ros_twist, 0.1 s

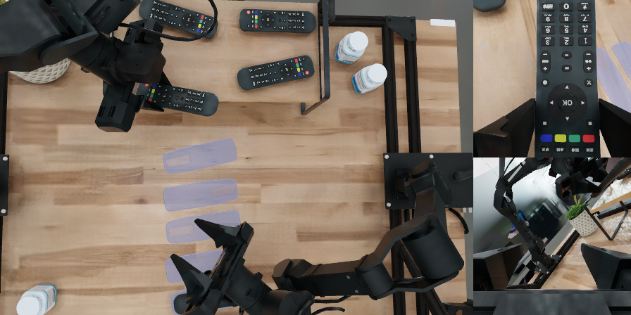R -90 26 208, 67 74 12, 60 -44 -66, 78. L 156 75 198, -28 -61 -74, -95 26 14, 43. Camera -1 3 851, 8 -9 -99, -1 -100 9

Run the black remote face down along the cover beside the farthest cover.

right_twist: {linear: {x: 0.000, y: 0.000, z: 0.000}, angular: {x: 0.00, y: 0.00, z: 0.00}}
right_gripper: {position: 0.079}
left_twist: {linear: {x: -0.240, y: -0.017, z: -0.013}, angular: {x: -0.30, y: 0.80, z: -0.06}}
left_gripper: {position: 0.000}
